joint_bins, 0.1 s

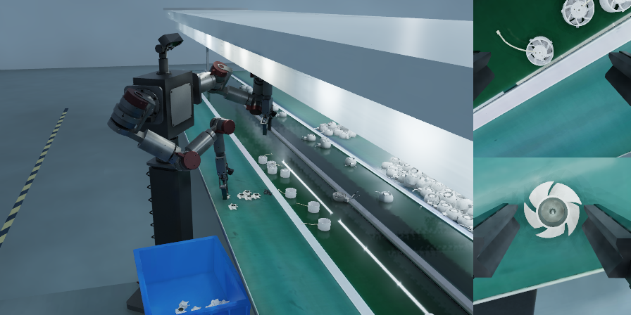R joints 147 -107 -123 -67 20 114 43, 266 -47 18, 11 3 -99, 27 -96 0, 51. L joints 34 47 -65 -114 -81 130 -69, 319 469 182, 1 0 -100, 0 -100 0, 83. Camera 934 -1742 871, -32 88 -34, 94 34 0

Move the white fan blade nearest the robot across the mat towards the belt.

128 128 128 128 128 128 128 142 128 128 128 128 128 128 128 255
